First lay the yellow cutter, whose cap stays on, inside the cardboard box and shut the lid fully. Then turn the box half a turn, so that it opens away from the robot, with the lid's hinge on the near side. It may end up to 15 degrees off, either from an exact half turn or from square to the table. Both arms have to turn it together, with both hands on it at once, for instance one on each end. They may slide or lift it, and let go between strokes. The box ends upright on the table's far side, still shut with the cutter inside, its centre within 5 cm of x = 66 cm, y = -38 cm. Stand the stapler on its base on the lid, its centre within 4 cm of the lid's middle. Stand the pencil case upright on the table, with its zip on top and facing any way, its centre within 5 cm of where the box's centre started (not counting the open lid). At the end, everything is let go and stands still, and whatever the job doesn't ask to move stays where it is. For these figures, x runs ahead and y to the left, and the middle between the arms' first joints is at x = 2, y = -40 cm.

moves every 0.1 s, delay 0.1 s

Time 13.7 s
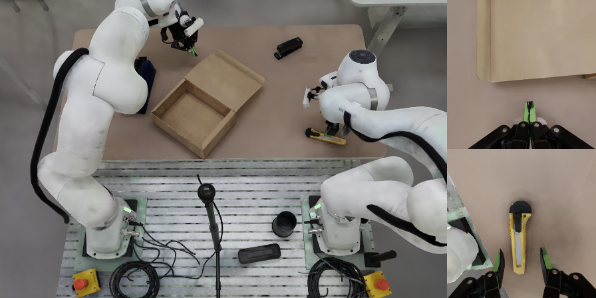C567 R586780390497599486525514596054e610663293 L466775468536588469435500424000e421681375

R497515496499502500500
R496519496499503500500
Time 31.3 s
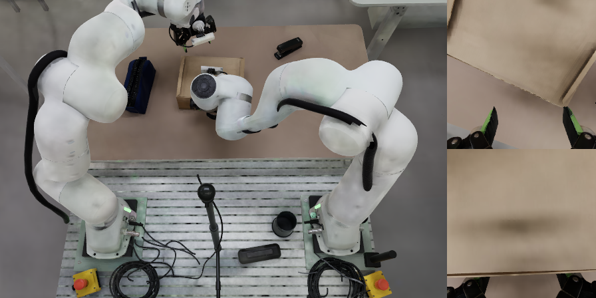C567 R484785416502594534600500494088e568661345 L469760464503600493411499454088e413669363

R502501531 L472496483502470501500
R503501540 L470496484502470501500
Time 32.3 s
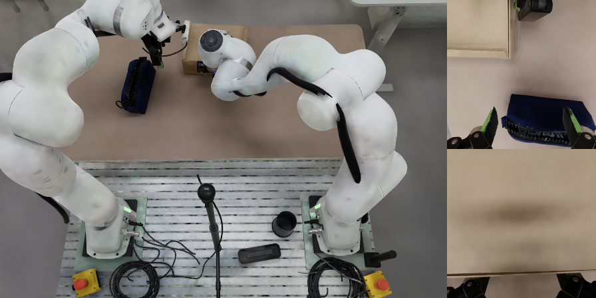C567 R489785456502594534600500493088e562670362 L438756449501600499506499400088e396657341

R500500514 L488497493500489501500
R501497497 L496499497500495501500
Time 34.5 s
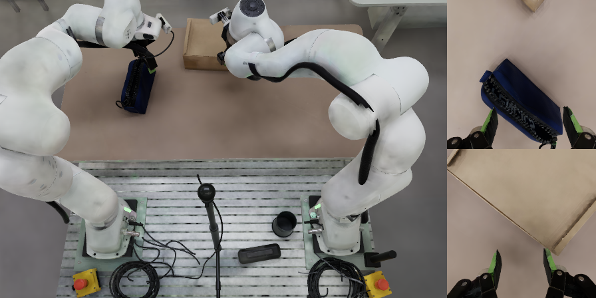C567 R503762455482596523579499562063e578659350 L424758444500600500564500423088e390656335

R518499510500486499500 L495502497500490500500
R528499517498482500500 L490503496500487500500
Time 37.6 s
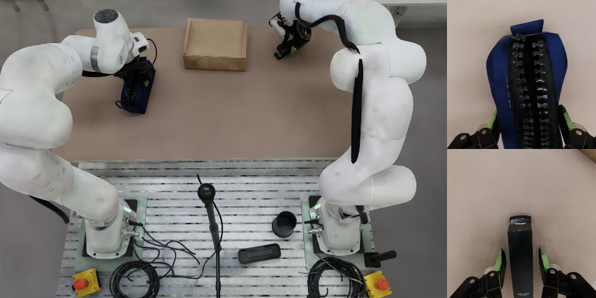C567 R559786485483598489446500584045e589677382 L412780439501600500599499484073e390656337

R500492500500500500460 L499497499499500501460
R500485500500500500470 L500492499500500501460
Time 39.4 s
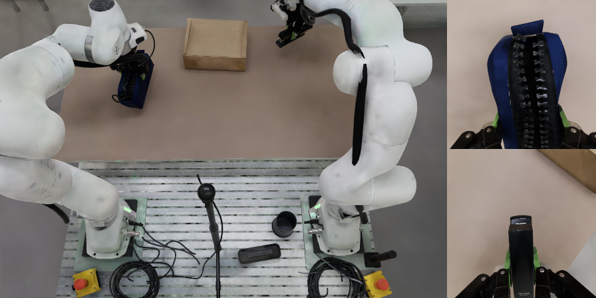C567 R557768485483598489446500584029e589673377 L413769438500600500599500484069e388655331

R468470498500506500490 L537501478
R453470498500507500490 L548500472
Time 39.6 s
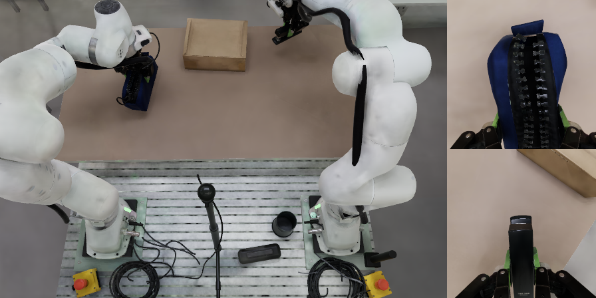C567 R552763485482598490449500586029e587673377 L419769434500600500599500484069e388655329

R448476498500507500490 L550500470500501500490
R442489499500507499490 L552500469
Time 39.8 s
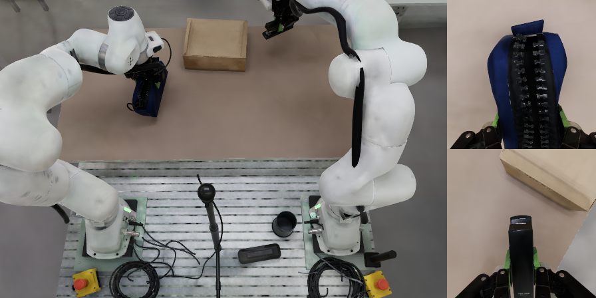C567 R542756485481598491454500589029e585673376 L429768428500600500599500483069e388655327

R441497500500508499490 L552501469
R441501500500508499490 L551500470500501499490
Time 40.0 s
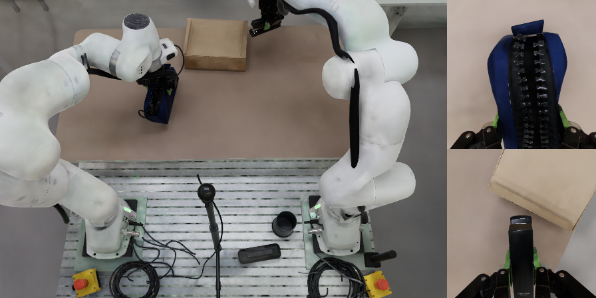C567 R529754485481598491459500591029e581674377 L440768421499600500598501482069e389655325

R441500501500507500490 L550500470
R441499501500507500490 L549505471
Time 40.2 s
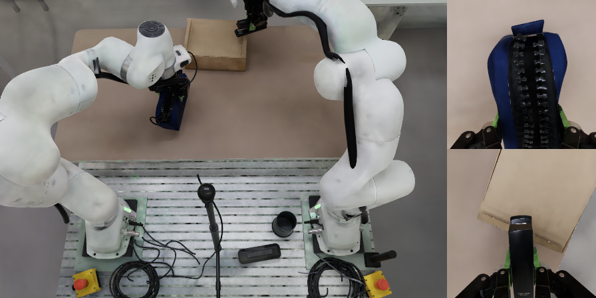C567 R516754485480598492465500594029e576677380 L450768414500600500598500481069e390655323

R441500501500507499490 L548510472500501500490
R446505500500506499490 L531520484
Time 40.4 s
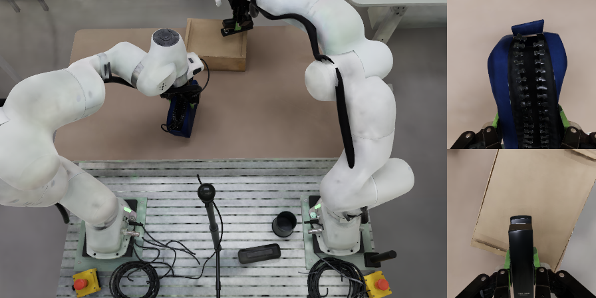C567 R503754485480598493470500595029e571682383 L460769407500600500598500481069e391655323

R450510501500506499490 L516526494
R471516502501503499490 L502523502
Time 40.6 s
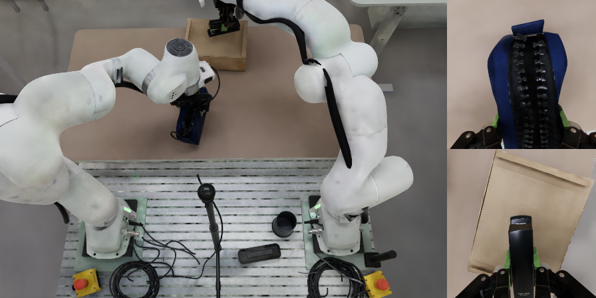C567 R491756485480598494474501597029e566688385 L466774404499600500598501480069e394655326

R487519502 L502516500
R499515501 L502506500
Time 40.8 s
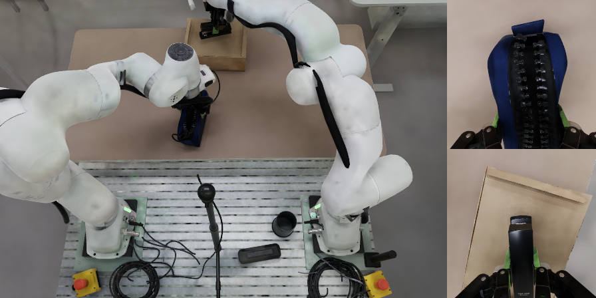C567 R486760485480598494476501597029e562692387 L466778404499600500598500480069e396655328

R500512501 L501502501
R499506500 L501501501500500499520
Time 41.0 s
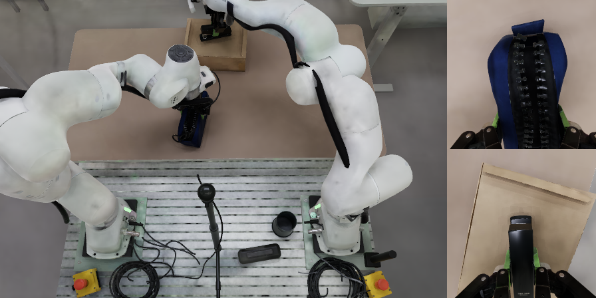C567 R486763486480598495476501597029e562692387 L466779404500600500598500480069e396655328

R500502501 L501501501500500499520
R500500501500500500540 L501501501500500499520
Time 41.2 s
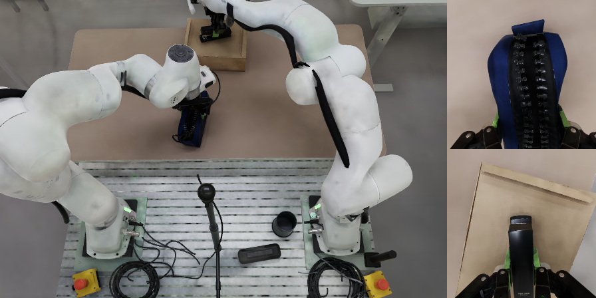C567 R486764486480598495476500597029e562692387 L466779404500600500598500480072e396655328

R500501500500500500540 L500501500500500500513
R501495500500500500540 L500494500500500500505
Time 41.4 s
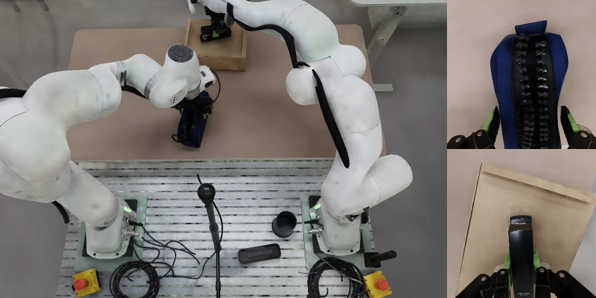C567 R486764486480598495476500597033e562692387 L466779404500600500598500480086e396655328

R502490500500500500540 L500488500
R507475501500500500540 L500469499
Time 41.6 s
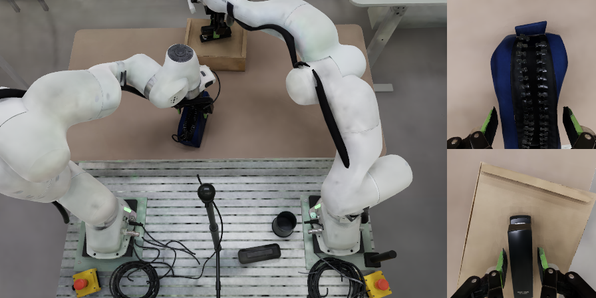C567 R486762486480598495476500597051e562692387 L467778404500600500598500480088e395655328

R510465502500500500532 L499456498
R519464500500500500523 L483453492
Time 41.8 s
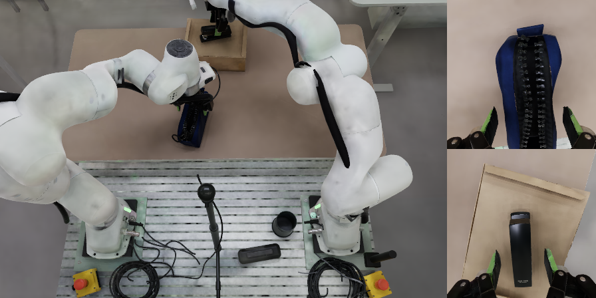C567 R487756486480598495476500597070e563691386 L467771404500600501598500480088e393655324

R526471498500500500514 L466461486
R523484498 L456476483
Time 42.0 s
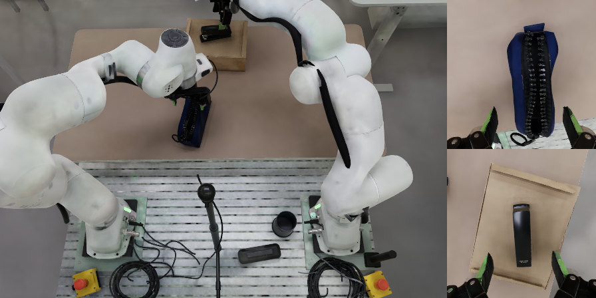C567 R492749486480598495476500597086e565688385 L462761403500600500598500480088e388656318

R514491497 L458483482
R503500498 L471492487
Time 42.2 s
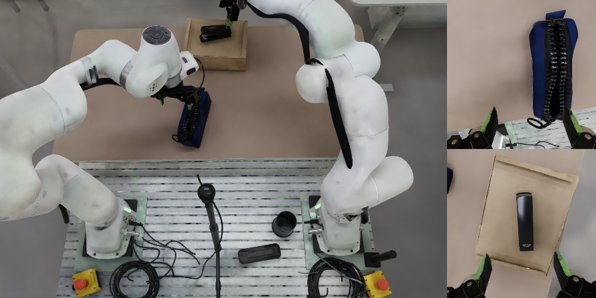C567 R496745486480598495477500597088e568685384 L453756400500600500598500480088e382657310

R501502499 L482495493
L493498497
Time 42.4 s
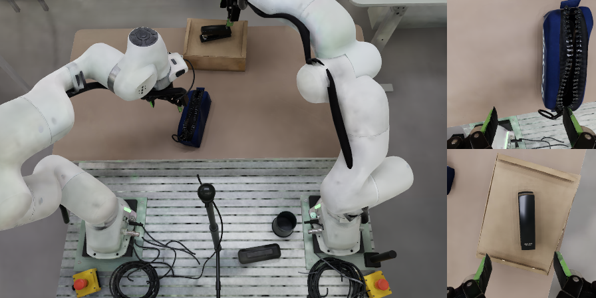C567 R497745486480598495476500597088e568684383 L448754397500600500598500481088e378658304

L497500499
hold
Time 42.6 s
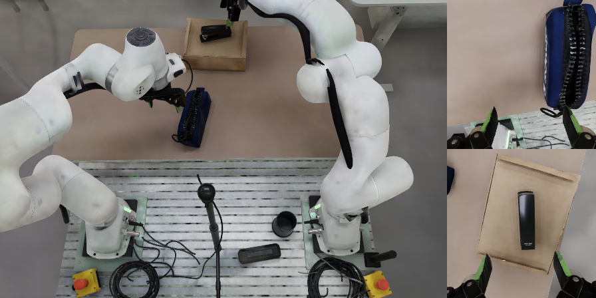C567 R497745486480598495476500597088e568684383 L447754397500600500598500480088e377659304

hold
hold
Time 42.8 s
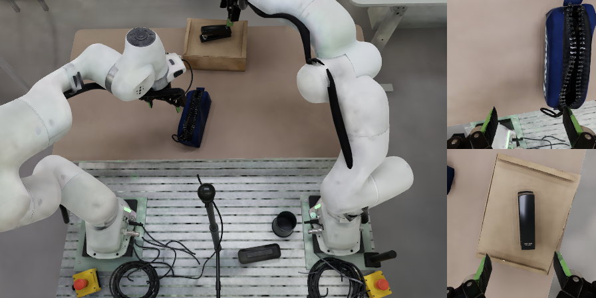C567 R497745486480598495476500597088e568684383 L447754397500600500598500480088e377659304

hold
hold
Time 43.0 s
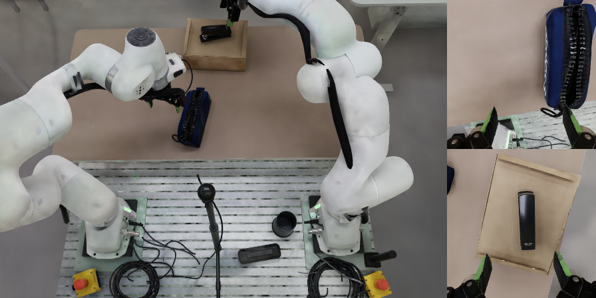C567 R497745486480598495476500597088e568684383 L446754397500600500598500480088e377659304

hold
hold
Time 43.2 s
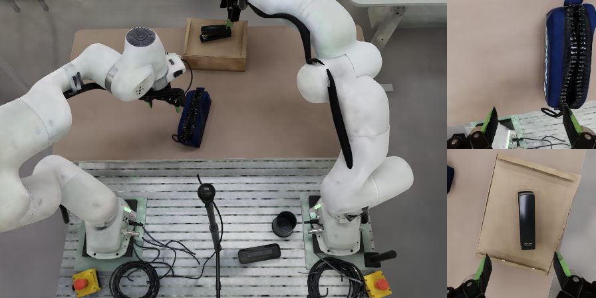C567 R497745486480598495476500597088e568684383 L446754397500600500598500480088e377659303

hold
hold
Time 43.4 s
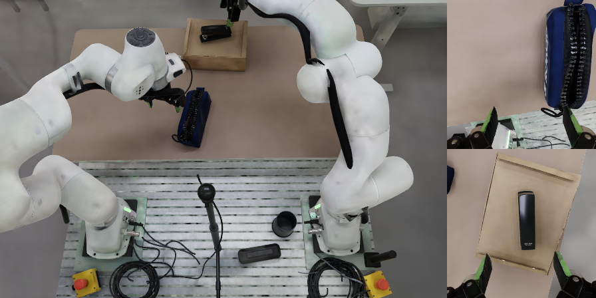C567 R497745486480598495476500597088e568684383 L446754397500600500598500480088e377659303

hold
hold
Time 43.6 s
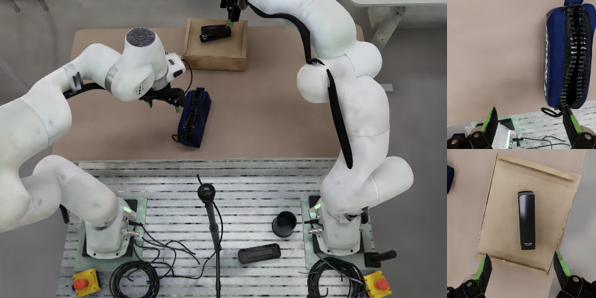C567 R497745486480598495476500597088e568684383 L446754397500600500598500480088e377659303

hold
hold
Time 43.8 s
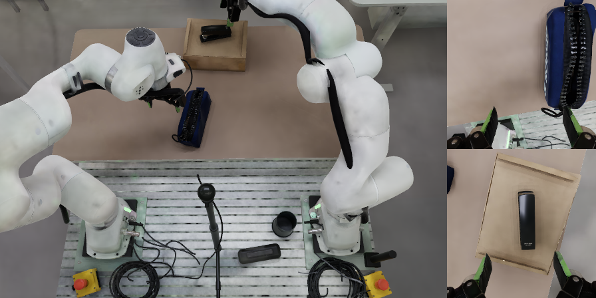C567 R497745486480598495476500597088e568684383 L446754397500600500598500480088e377659303

hold
hold
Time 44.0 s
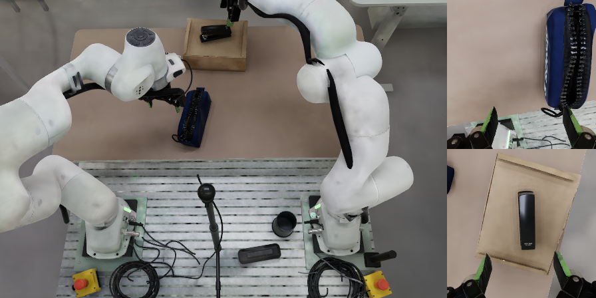C567 R497745486480598495476500597088e568684383 L446754397500600500598500480088e377659303

done
